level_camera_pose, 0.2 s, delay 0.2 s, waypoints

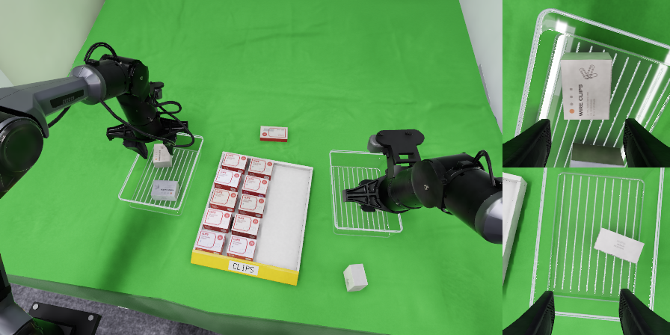R 231 564 280, -4 93 36, 100 2 5, 45. L -211 628 428, 1 100 -1, 100 -1 9, 50. Camera 689, 0 85 52, 100 0 0
R558641320496593536600502505045 L447657357501600499600499509050

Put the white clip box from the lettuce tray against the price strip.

R558641320496593536600502505044 L448662357502600501600498509049
